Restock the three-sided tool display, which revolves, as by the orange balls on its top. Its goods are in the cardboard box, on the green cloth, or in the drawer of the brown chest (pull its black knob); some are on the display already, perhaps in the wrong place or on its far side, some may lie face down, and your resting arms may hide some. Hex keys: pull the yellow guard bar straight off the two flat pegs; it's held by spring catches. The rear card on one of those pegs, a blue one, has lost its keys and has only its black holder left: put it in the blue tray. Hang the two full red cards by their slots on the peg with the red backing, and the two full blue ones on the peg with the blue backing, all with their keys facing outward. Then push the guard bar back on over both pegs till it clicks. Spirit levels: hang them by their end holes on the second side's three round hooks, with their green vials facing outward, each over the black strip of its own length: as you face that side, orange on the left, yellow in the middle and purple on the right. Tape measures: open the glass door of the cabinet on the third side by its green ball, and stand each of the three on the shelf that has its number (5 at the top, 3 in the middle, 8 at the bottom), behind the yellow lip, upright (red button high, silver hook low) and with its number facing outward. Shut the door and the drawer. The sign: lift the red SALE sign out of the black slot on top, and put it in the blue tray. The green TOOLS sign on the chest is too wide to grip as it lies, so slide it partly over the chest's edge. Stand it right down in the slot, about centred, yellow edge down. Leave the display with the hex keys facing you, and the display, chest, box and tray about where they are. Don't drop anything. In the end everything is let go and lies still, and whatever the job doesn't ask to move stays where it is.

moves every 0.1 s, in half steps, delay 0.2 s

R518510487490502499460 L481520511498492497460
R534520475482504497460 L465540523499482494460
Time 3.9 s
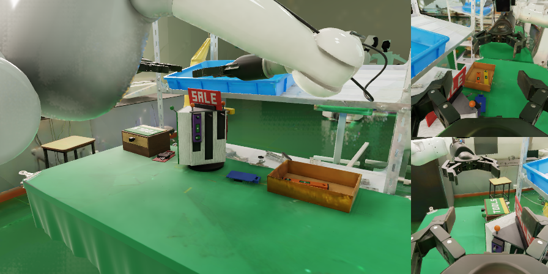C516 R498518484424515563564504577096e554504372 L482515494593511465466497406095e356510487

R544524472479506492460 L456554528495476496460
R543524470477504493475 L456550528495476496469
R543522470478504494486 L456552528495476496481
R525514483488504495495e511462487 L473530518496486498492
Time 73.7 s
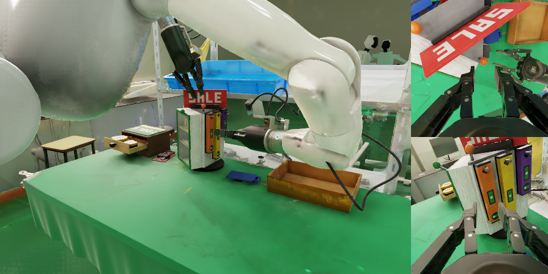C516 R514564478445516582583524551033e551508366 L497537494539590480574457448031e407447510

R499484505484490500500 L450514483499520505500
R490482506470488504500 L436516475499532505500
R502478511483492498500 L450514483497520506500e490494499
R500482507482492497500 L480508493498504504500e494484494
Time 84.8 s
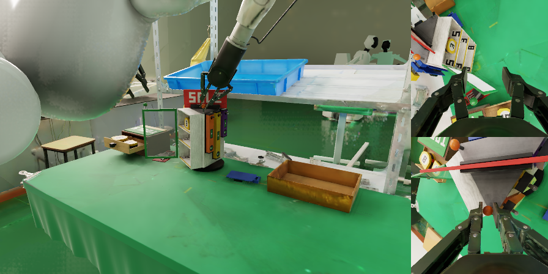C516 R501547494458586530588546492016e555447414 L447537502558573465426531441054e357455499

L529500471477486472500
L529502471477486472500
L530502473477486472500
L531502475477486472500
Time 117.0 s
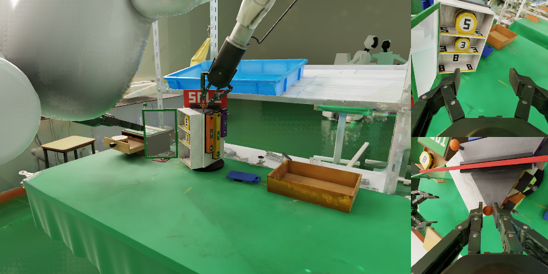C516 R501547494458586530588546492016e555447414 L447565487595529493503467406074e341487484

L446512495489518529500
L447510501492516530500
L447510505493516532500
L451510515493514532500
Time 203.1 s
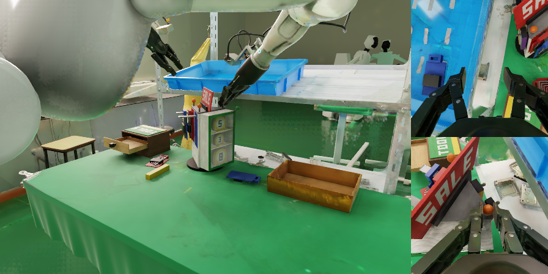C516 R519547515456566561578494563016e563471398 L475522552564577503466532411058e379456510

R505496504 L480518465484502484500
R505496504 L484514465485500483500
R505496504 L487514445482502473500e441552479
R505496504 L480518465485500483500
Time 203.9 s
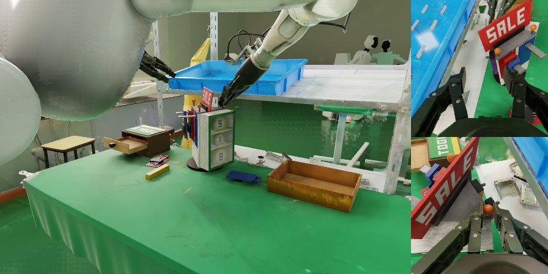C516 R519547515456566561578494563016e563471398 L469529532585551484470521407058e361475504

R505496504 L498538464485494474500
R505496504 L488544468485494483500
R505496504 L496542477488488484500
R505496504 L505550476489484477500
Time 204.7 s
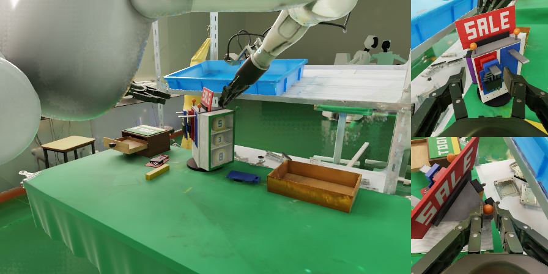C516 R519547515456566561578494563016e563471398 L469545520597522490487514402058e351495491

R505496504 L506556483488478488500
R505496504 L508552486493476488500
R505496504 L506558478488480491500
R505496504 L505530493493488495500
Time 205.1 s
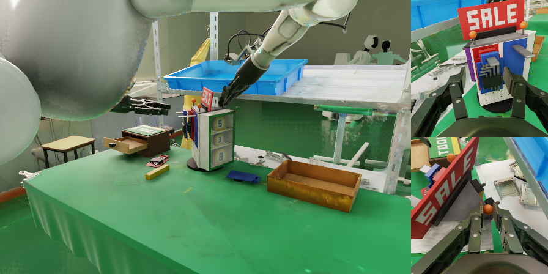C516 R519547515456566561578494563016e563471398 L470558516599513504503509400058e349505484

R505496504 L504526495495490496500
R505496504 L503524498498488497500
R505496504 L505530488496490498500
R505496504 L503520494496490498500
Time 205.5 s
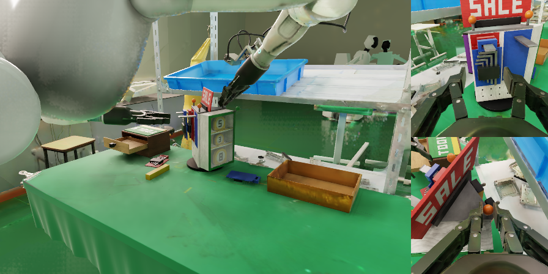C516 R519547515456566561578494563016e563471398 L470564514599509512512505401058e349512478

R505496504 L502518496496492498500
R505496504 L502516496496494498500
R505496504 L502514496499494498500
R505496504 L504514495499494498500
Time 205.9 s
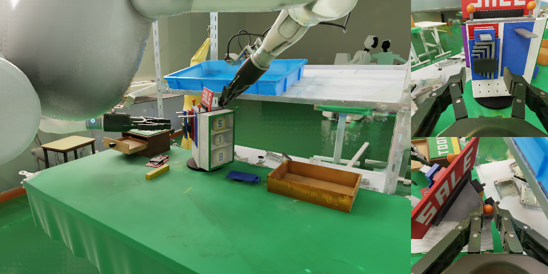C516 R519547515456566561578494563016e563471398 L471568513598508518518502402058e349516474

R505496504 L502516496497494499500
R505496504 L502510499
R505496504
R505496504
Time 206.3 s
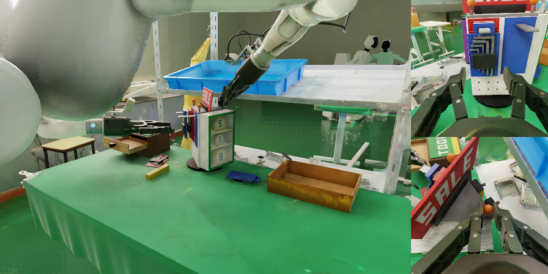C516 R519547515456566561578494563016e563471398 L471570512597508521521501402058e350519472

R505496504
R505496504
R505496504
R505496504
R505496504
R505496504
R505496504 L516500504
R505496504 L532500507
R505496504 L538498506
R505496504 L533500504
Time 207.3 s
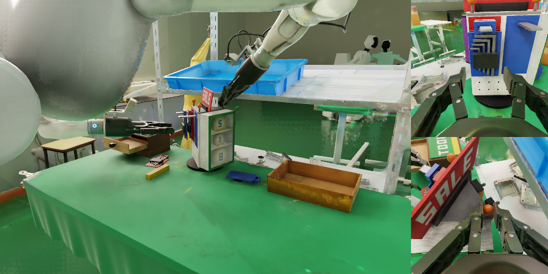C516 R519547515456566561578494563016e563471398 L474570513597508522522501402058e351520472

R505496504 L525500504
R505496504 L520502502
R505496504 L517502502
R505496504 L514500501
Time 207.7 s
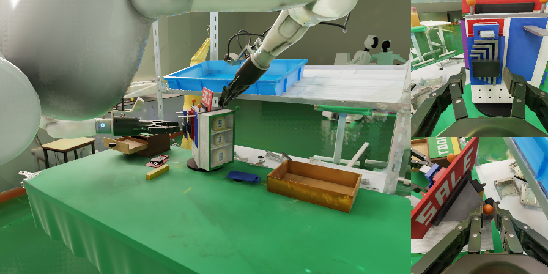C516 R519547515456566561578494563016e563471398 L480570515597507522522501402058e353521473

R505496504 L514500501
R505496504 L516500500
R505496504 L516500500
R505496504 L509500499
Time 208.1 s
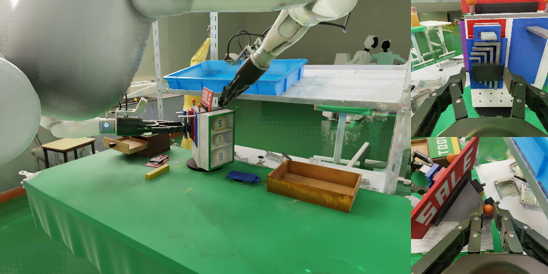C516 R519547515456566561578494563016e563471398 L483570515597507522522501402058e355522474

R505496504 L503502498500500500474
R505496504 L501502497500500500474
R505496504 L501500497500502500483
R505496504 L499500498500502500487
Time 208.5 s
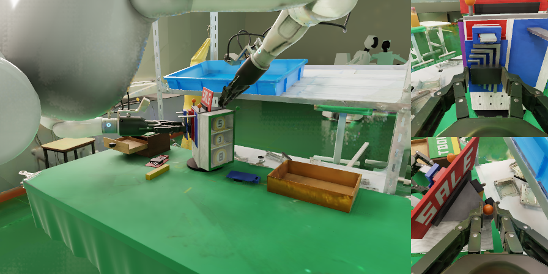C516 R519547515456566561578494563016e563471398 L484570515597507522522501402046e355522474

R505496504 L499500498500500500487
R505496504 L499500498500500500487
R505496504 L500500500
R505496504
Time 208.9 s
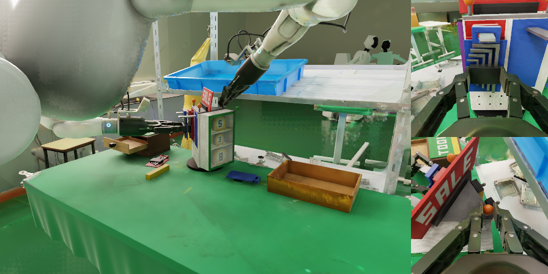C516 R519547515456566561578494563016e563471398 L484570515597507521521501402046e355522474

R505496504
R505496504
R505496504
R505496504
R505496504
R505496504
R505496504 L495500499
R505496504 L492498498
R505496504 L478498494
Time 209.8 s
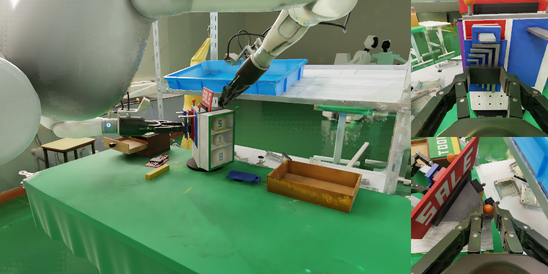C516 R519547515456566561578494563016e563471398 L484570515597507521521501402046e355522474

R505496504 L465498492
R505496504 L462498494
R505496504 L462498494
R505496504 L462498483
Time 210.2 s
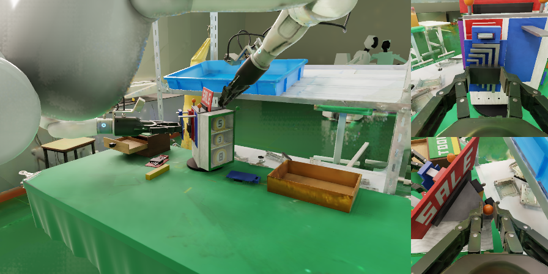C516 R519547515456566561578494563016e563471398 L478570514598507521521501402046e352521473

R505496504 L462498474
R505496504 L481496456
R505496504 L496494449
R505496504 L502498452
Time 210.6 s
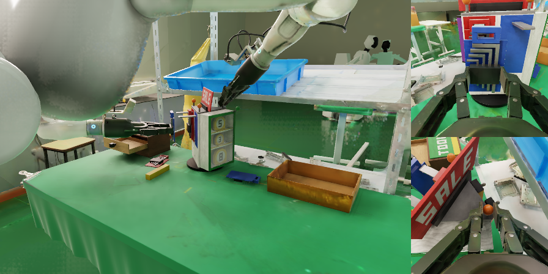C516 R519547515456566561578494563016e563471398 L472570508597508521521502402046e349519470

R505496504 L500500465
R505496504 L500498477
R505496504 L506498483
R505496504 L511498487
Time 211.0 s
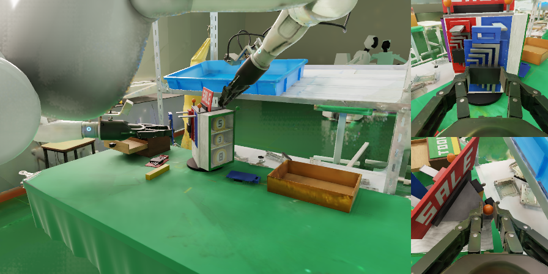C516 R519547515456566561578494563016e563471398 L472570500598508521521502402046e346519466

R505496504 L511496487
R505496504 L509498488
R505496504 L509498488
R505496504 L509498488
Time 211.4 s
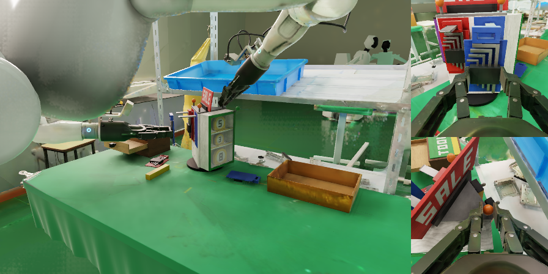C516 R519547515456566561578494563016e563471398 L474570497597508521521502402046e346519464

R505496504 L508496490
R505496504 L506496494
R505496504
R505496504
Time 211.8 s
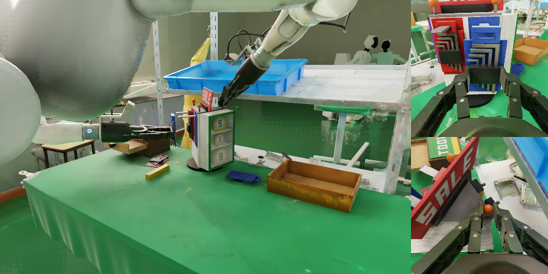C516 R519547515456566561578494563016e563471398 L475570495598508521521501402046e346519463

R505496504
R505496504
R505496504
R505496504
R505496504
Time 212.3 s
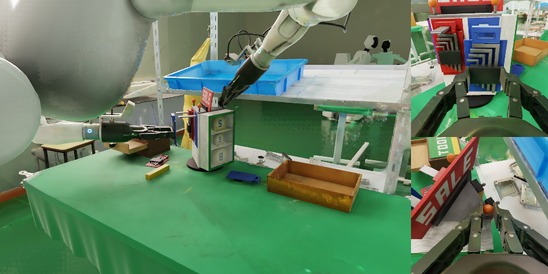C516 R519547515456566561578494563016e563471398 L475570495597507521521501402046e346520463

R505496504 L504500500498500501490
R505496504 L510500501496500500490
R505496504 L514500504
R505496504 L519500505496500500490
R505496504 L525498504
R505496504 L528498504
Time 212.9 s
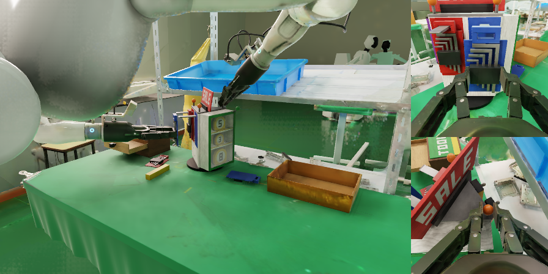C516 R519547515456566561578494563016e563471398 L478570495597508521521498402046e347520464

R505496504 L528500504
R505496504 L528498504
R505496504 L529498506
R505496504 L527498507
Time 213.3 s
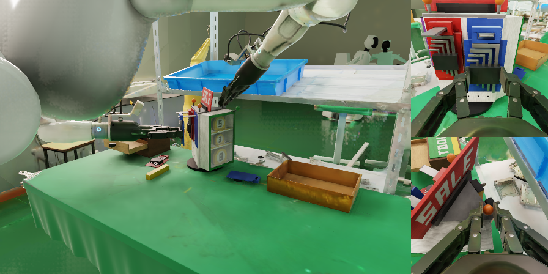C516 R519547515456566561578494563016e563471398 L483570496597509521521498402046e349522465

R505496504 L516500504
R505496504 L514500501
R505496504 L515500503
R505496504 L517498502
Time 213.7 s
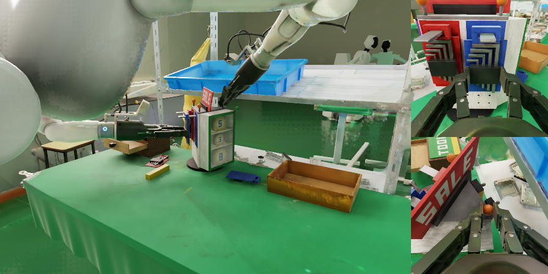C516 R519547515456566561578494563016e563471398 L487570497597509521521498402046e351524465

R505496504 L513498502
R505496504 L511500503
R505496504 L513500502
R505496504 L514502501
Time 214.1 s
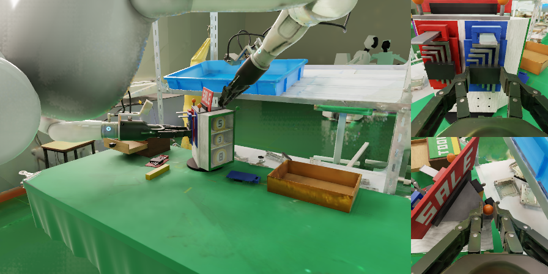C516 R519547515456566561578494563016e563471398 L490570498597508521521498402046e352525466

R505496504 L512500500
R505496504 L507498500
R505496504
R505496504
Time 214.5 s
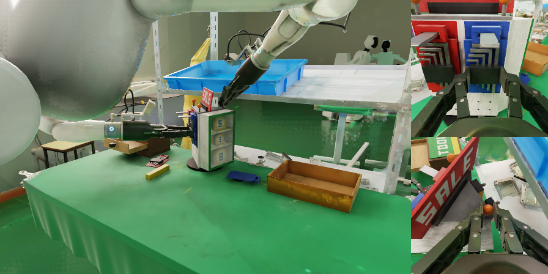C516 R519547515456566561578494563016e563471398 L492570498597508521521498402046e353525466

R505496504
R505496504
R505496504
R505496504
R505496504
R505496504 L500500500500500500514
R505496504 L500500500500500500509
R505496504 L500502500500500500506
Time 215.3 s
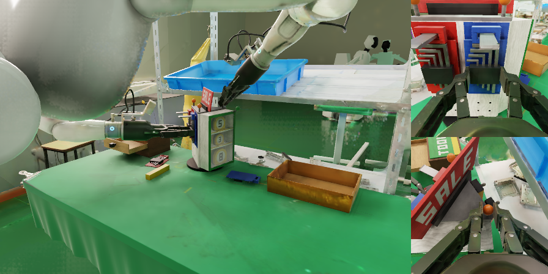C516 R519547515456566561578494563016e563471398 L492570498597508521521498402047e353525466

R505496504
R505496504
R505496504
R505496504
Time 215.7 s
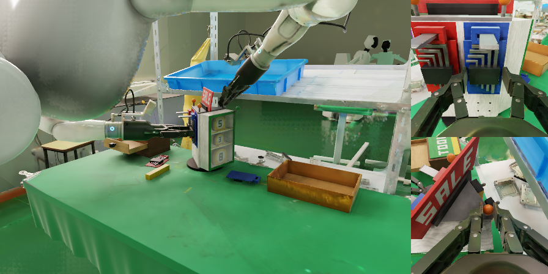C516 R519547515456566561578494563016e563471398 L492570498597508521521498402054e353525466

R505496504
R505496504
R505496504
R505496504
R505496504
R505496504
R505496504
R505496504 L481500495
R505496504 L463500492
R505496504 L443504489
R505496504 L433502488
R505496504 L430504488
R505496504 L430502488
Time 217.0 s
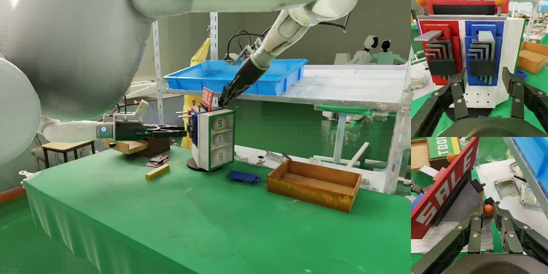C516 R519547515456566561578494563016e563471398 L482570496597508521521498402054e349521465

R505496504 L454506497488508507500
R505496504 L477514509477518511500
R505496504 L486512520476518514500
R505496504 L487514517478518518500
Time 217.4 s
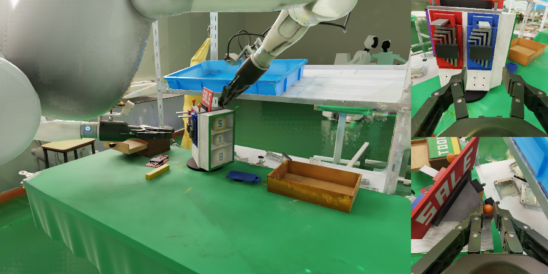C516 R519547515456566561578494563016e563471398 L473571494598512516517490402054e345515467

R505496504 L487514514476516519500
R505496504 L485514518477514520500
R505496504 L484516516479512524500
R505496504 L483516519480510526500
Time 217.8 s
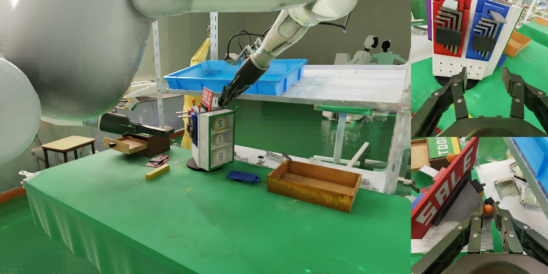C516 R519547515456566561578494563016e563471398 L471574496596527498507468406054e346504481

R505496504 L485514518478510527500
R505496504 L487514517480508526500
R505496504 L486512520483506526500
R505496504 L487512517482504529500
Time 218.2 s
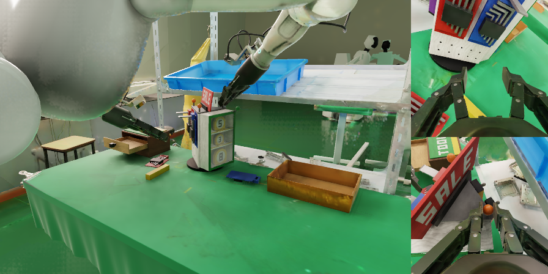C516 R519547515456566561578494563016e563471398 L468577499589543485509451413054e349495490

R505496504 L490510518485502530500
R505496504 L491510512485502530500
R505496504 L490510515488500530500
R505496504 L490510515488500530500
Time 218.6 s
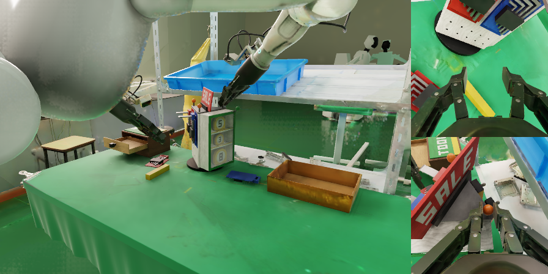C516 R519547515456566561578494563016e563471398 L465580502577559477521441422054e354487497

R505496504 L489510513489498532500
R505496504 L489512513489496532500
R505496504 L491510512493494532500e549472529
R505496504 L489512513494492534500
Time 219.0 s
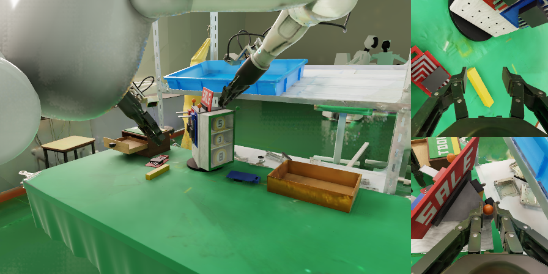C516 R519547515456566561578494563016e563471398 L462583504562573472538440430054e364480504

R505496504 L491510512496494533500
R505496504 L489512513496492533500
R505496504 L489512513498490532500
R505496504 L489512513500488532500
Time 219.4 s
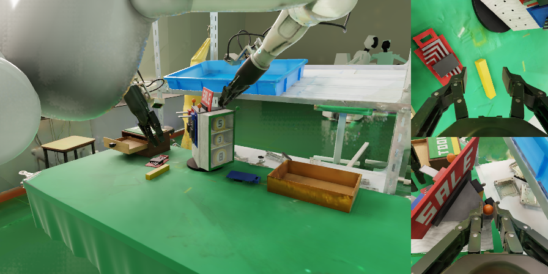C516 R519547515456566561578494563016e563471398 L459586507545585472558449437054e376473510

R505496504 L489510513503486533500
R505496504 L491510512505486532500
R505496504 L490512511507486531500
R505496504 L488512512507484531500
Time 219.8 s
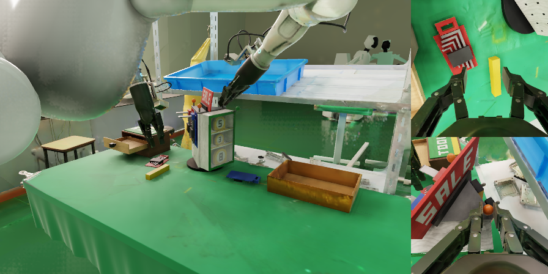C516 R519547515456566561578494563016e563471398 L457589510526594477577466446054e391465513

R505496504 L491510512508486525500
R505496504 L493510511509488523500
R505496504 L493508509508490518500
R505496504 L495506507509490516500
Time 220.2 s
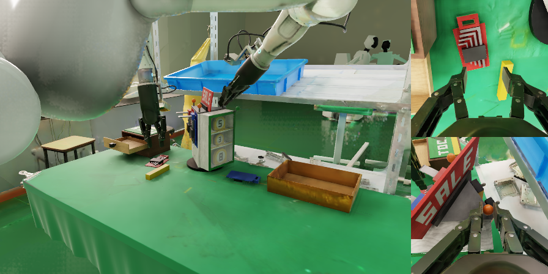C516 R519547515456566561578494563016e563471398 L454591513508598484588485455054e406460513

R505496504 L492508510510490517500
R505496504 L495508507510490517500
R505496504 L499504505505494509500e523508496
R505496504 Le499510503
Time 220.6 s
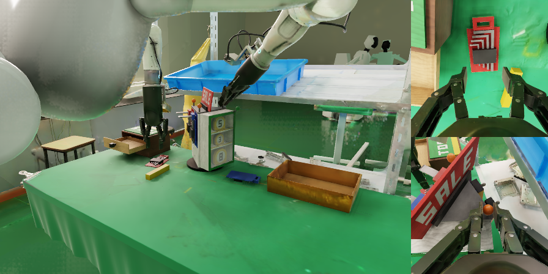C516 R519547515456566561578494563016e563471398 L453593514497600491593499463054e415458511

R505496504
R505496504
R505496504
R505496504
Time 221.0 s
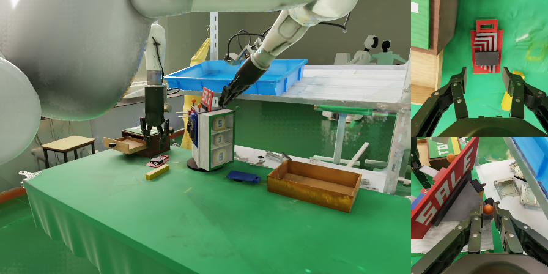C516 R519547515456566561578494563016e563471398 L452593515496600492593500463054e418459511

R505496504
R505496504
R505496504 L503518498
R505496504 L507534500503500501500
R505496504 L505540501
R505496504 L505534501503502498500
R505496504 L503528501e496528505
R505496504 L503522501e496528505
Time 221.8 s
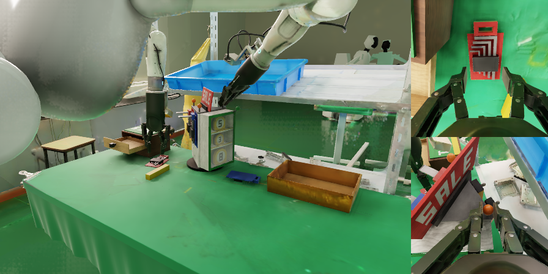C516 R519547515456566561578494563016e563471398 L454600515497600493593501464054e419463511

R505496504 L498518501
R505496504 L498516501
R505496504 L501514502
R505496504 L501514502
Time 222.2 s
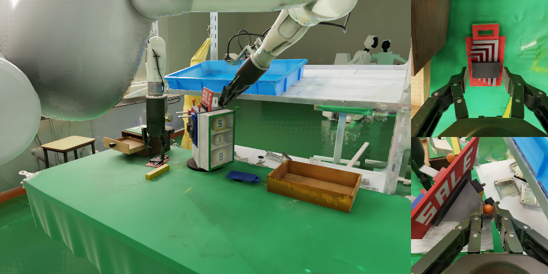C516 R519547515456566561578494563016e563471398 L454604515497600493593500463054e419467512

R505496504 L501516502
R505496504 L502512499e497524502
R505496504 L503504501501500502478e494518501
R505496504 L498500501501500502478
